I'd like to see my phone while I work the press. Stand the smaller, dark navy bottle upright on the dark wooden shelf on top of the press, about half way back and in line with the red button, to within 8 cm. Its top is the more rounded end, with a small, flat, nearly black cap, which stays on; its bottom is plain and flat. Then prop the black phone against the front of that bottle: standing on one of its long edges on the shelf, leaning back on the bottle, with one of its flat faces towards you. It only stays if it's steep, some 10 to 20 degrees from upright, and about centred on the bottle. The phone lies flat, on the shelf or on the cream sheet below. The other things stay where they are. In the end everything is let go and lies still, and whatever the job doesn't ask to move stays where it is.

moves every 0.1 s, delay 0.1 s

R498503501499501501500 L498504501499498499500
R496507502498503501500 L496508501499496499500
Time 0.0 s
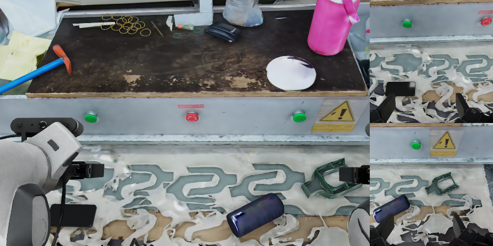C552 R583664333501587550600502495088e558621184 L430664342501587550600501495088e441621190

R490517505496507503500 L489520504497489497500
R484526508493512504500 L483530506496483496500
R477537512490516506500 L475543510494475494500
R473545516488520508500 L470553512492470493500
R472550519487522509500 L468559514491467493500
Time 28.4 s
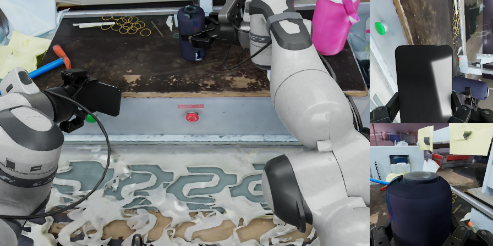C552 R489658458412518543544500590081e551627311 L434654390533557575523418553074e441595230

R501509498
R499514497
R499514497
R499511497
R500506497
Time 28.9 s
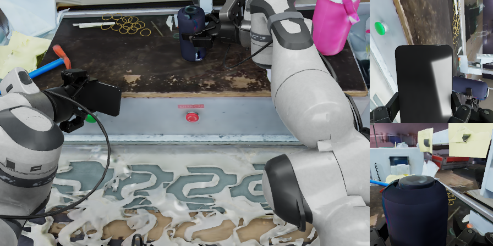C552 R489658458411518543544500590088e551628312 L434654390533557575523418553074e441595230

R501501497
R501499497
R501499498
R501499498
R501499498
R505498496 L505500502
R509497494 L509499504
R519495489 L523497510
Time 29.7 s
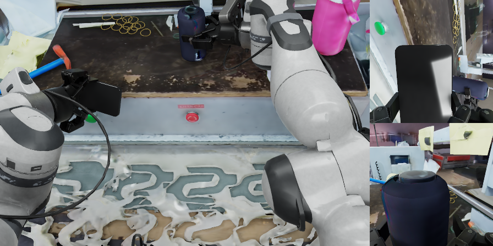C552 R489659458411518542543500590088e552628312 L434654390533558575523418553074e441595230

R528495484 L534496516
R537491473497500500500 L551494524
R543488463494499500500 L562493532500499500490
R541482448487498500500 L569492538
R536478436481497500500 L571492542
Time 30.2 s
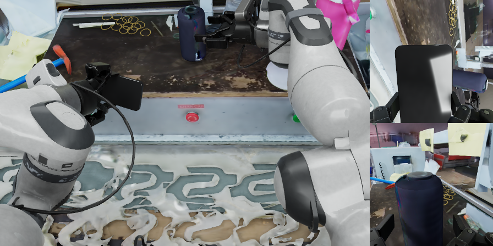C552 R502656451411520540541504591088e556620306 L452651395532558575524418553074e443595233

R528473424473497501500 L570492545
R522471416468496502500 L568493546
R518471413466496502500 L564493545
R517472414465496502500 L560493544
R509479426469498502500 L547495539
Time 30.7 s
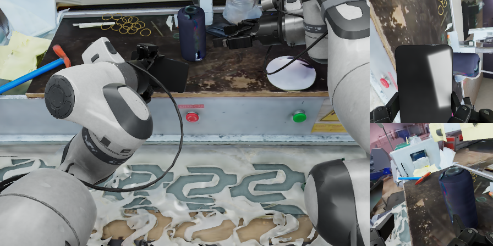C552 R510646427408530525534532588088e561607293 L477649404532558575524418553074e446593243

R501485439473499502500 L535496535
R485497459480500502500 L518497528
R473506475486500501500 L508498522
R465513490491501500500 L501498517
R461515499494501500500 L499498514
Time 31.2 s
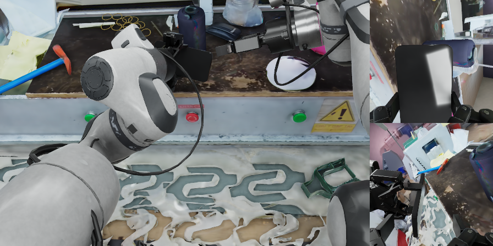C552 R509641408407533512530555578088e563600281 L489648410532558575523419553074e448593252

R469513505497503499500 L499499512
R478509509498504500500 L500499511
R488505510499504500500 L500500510
R495502511499504500500 L500500508
R498501511499505500500 L500500505
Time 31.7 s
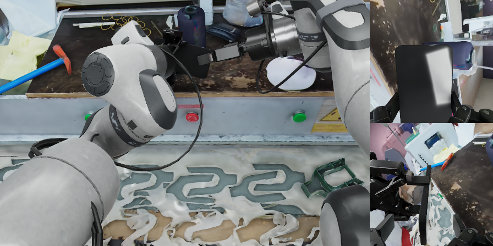C552 R499644406407534509529557577088e561600281 L488647413532558575523418553074e448593254

R498501511499505500500
R498501511499504501500
R497501510499504501500 L500500498
R497500509499503501500 L500500497
R496499507499503501500 L500500497
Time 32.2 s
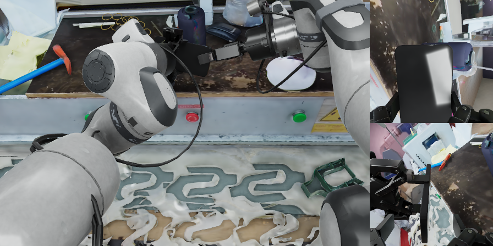C552 R500645407407535511531557576088e561600281 L489647414532558575523418553074e448593255

R496499505 L500500497
R498498503 L499500498
L499500498
L499500498
L499500498
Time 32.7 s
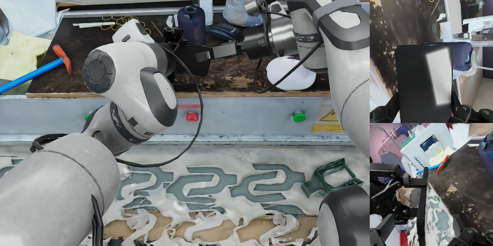C552 R499645408407534513532558575088e561600281 L489647414532558575523418553074e448593255

L499500498
R501500500500500500460 L499500498
R501500500500499500460 L499500498
R501500500500499500460 L499500498
R501500500500499500460 L499500498
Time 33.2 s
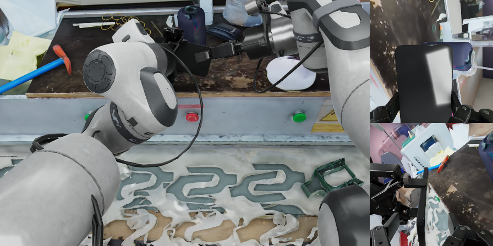C552 R499645408407534513532558575070e561600281 L489647414532558575523418553074e448593255

R501500500500499500460 L499501498
R501499500500499500460 L499501498
R501499500500499500460 L499501498
R501499500500499500463 L499501498
R501499500500499500473
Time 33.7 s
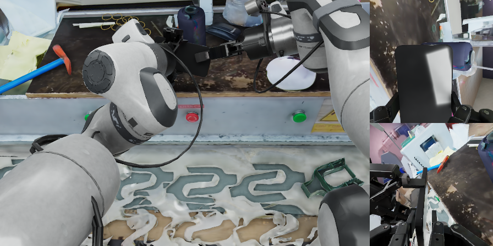C552 R499645408407534513532558575022e561601282 L489647414532558575523418553074e448593255

R500500500500500500482
R502501502500500500488
R502501502500501500488
R502501502500501500488
R502501502
R502501502
R502501502
R502501502
R502501502
R502501502
R502501502
R502501502
R501501502
R501501501
R501501502
R501501501
R501501501
R501501501
R501501501
R501501501
R501501501
R501501501 L500500500500500500514
R501501501 L500500500500500500514
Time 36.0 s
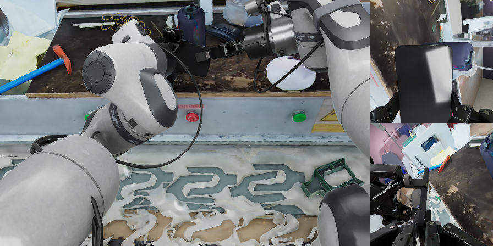C552 R498644408407534512531558575011e561601282 L489647414532558575523418553074e448593255

R501501501 L500500500500500500514
R499499498 L500501500499500500509
R493495494 L502505501
R490492492 L502507502
R491492492 L502506502
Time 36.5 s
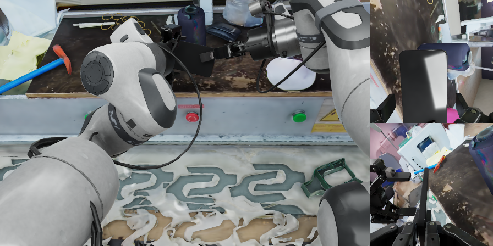C552 R501647410407535514533558574011e561601282 L488646413531557576523418552088e448593254

R493492493 L502505503
R496493495 L502503503
R499496496 L502502504
R501498497 L501501504
R501501498 L501500504
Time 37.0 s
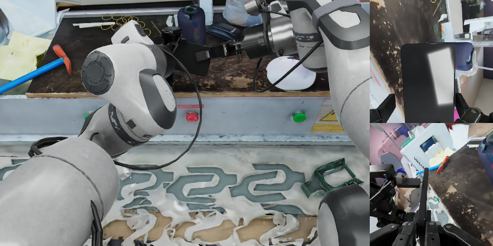C552 R498644409407534513532557575011e561601282 L488648413532558575523419554088e448593254

R501502498 L501498503
R502504501 L500494500
R503506504 L498492497
R505513516504498499490 L492486487
R507521527507496497490 L486482477
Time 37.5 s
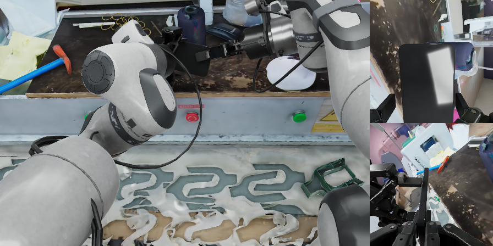C552 R498645409407534513532558575011e561601283 L488647413532558575523419554088e448593253

R507533546515492495490 L470476464
R507542562521489493490 L457475453
R505549569524487492490 L441480445
R503552570524486491490 L432485441
R502547559519488493490 L435491444
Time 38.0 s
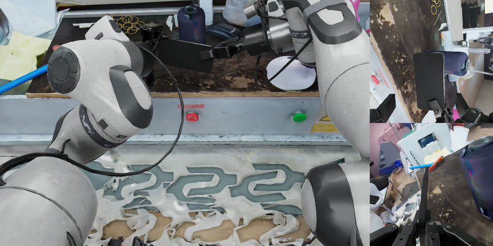C552 R501655422408537513528541587011e560609295 L475640405531559575523419555088e448593242

R502539547515490494490 L442495449
R502527533510493496490 L461498459502502499500
R503517522507495497490 L476499469502502499500
R502508513505496498490 L492501479502503499500
R502504508504497498490 L500501485502503498500
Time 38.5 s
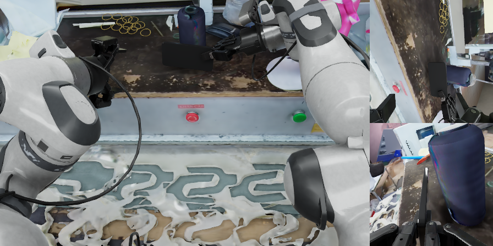C552 R501667435409539511523528593011e559622309 L454637393529560575523420555088e446596228

R502503506503497498490 L504502489502503498500
R502504504502497498490 L504501491502503498500
R502506504502497498490 L505501492502503498500
R503508504502498498490 L505500492502502498500
R503508504502498498490 L504500492
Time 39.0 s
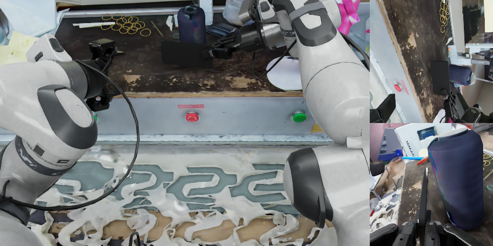C552 R501666436409539511522526594011e559624310 L454637391530559575523419555088e446597226

R502507502 L502499494
R501503501 L500499496
hold
R499498499
R499498499 L500500502
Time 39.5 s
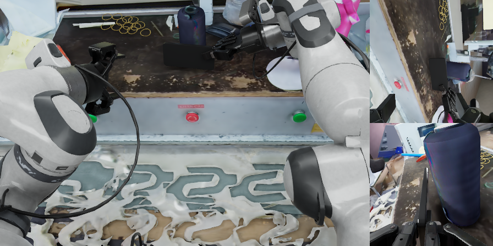C552 R502668437409541510521524595011e560626312 L455637389532558575522418553088e445598223

L500500503
L500500503
L500500503
L500500503
L500500503
L500500503
L500500503
R501503501 L500500503
R501505503 L500500502
R501507505 L500499502
R502509507 L500499502
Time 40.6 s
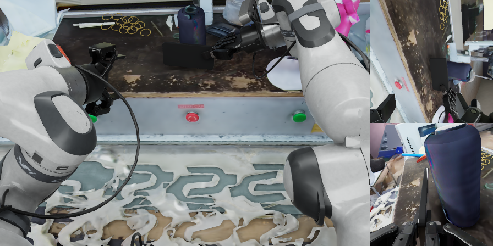C552 R502668437409541510521524595011e560626312 L455638389532558575522419553088e445598224

R502510509 L500498502
R502509510 L501499502
R501507510 L501499501
R500506509
R500503508
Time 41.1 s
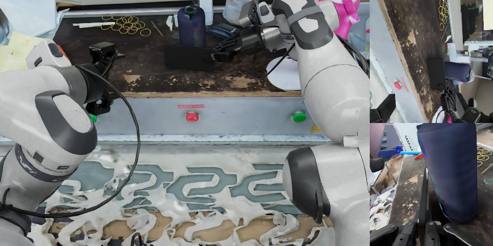C552 R502671438409541510521525594011e560628313 L455637389532558575522418553088e445598224

R500501507
R500500506
R500499506
R500499505
R500500505
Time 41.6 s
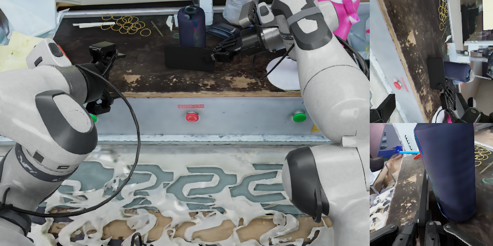C552 R502672439409541510521525595011e560629314 L455637389532558575523418553088e445598224

R499500503
R499500502
hold
hold
hold
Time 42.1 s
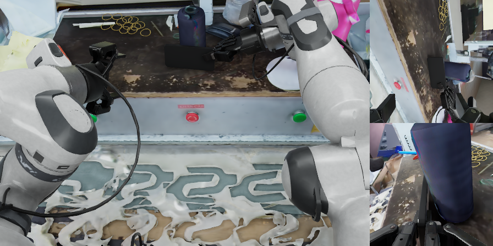C552 R502672440409541510521524595011e560630315 L455637389532558575523418553088e445598224

hold
R500499499499500500540
R500499499499500500540
R500500499499500500540
R500501500499501500540
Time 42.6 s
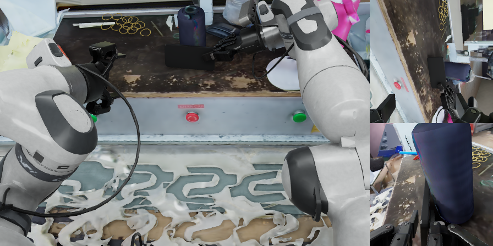C552 R502671440409541510521524595025e560630315 L455637389532558575523418553088e445598224

R501503499499501500540
R500503499499501500540
R500503499499501500540
R500503499499500500530
R500503499499500500521
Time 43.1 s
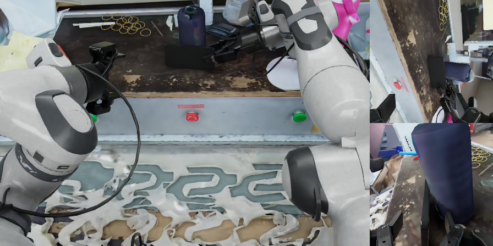C552 R502671440409541510521525595071e560630315 L455637389532558575522418553088e445598224

R500502500500500500512
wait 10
R502497500
R504494501
R509485502
R514477502
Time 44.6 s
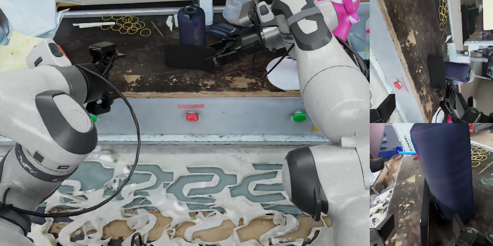C552 R502672440409541510521525594088e561630315 L455637389532558575522418553088e445598224

R519464497
R523455491
R522452483
R520453477
R515465475498500498500
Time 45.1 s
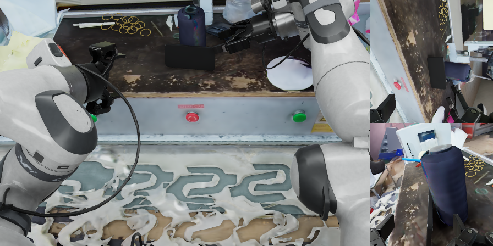C552 R509659440408539511521523595088e564627313 L455637389532558575522418553088e445598224

R510477474497500497500
R506491479497500497500
R504499484497500497500
R503504488497500497500
R502505490497500497500
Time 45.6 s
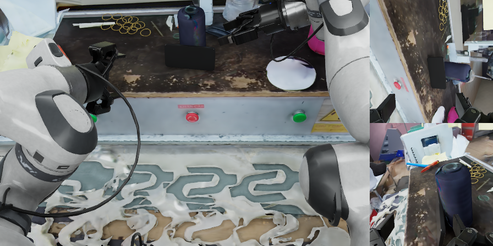C552 R512650435408538511521523595088e565621308 L455637389532558575522418553088e445598224

R502505492497500497500
R501502493498500498500
R500499495
R500499497
hold
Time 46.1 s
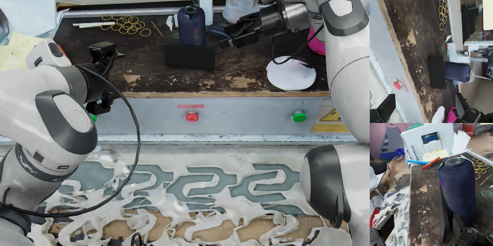C552 R512651433409540510521525595088e565620307 L455637389532558575522418553088e445598224

hold
R501501502
R501501502
R500501502
R500500502
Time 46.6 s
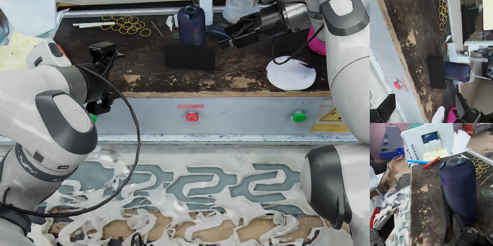C552 R512651432409541510521525594088e565619306 L455637389532558575522418553088e445598224

hold
hold
hold
hold
hold
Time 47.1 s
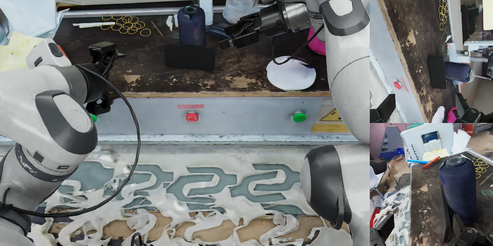C552 R512651432409541510521525594087e565619306 L455637389532558575522418553088e445598224

hold
hold
hold
hold
hold
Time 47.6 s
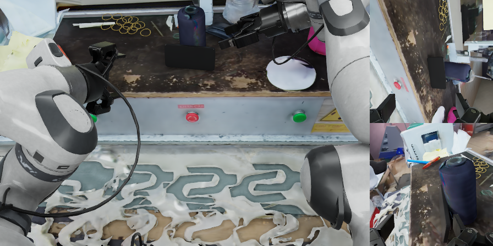C552 R512651432409541510521525594087e565619306 L455637389532558575522418553088e445598224

hold
hold
hold
hold
hold
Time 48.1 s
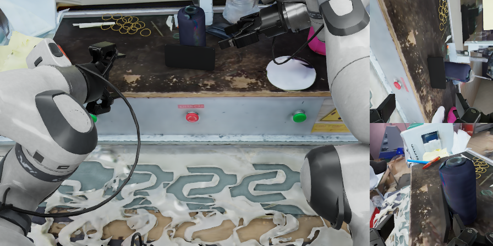C552 R512651432409541510521525594087e565619306 L455637389532558575522418553088e445598224

done
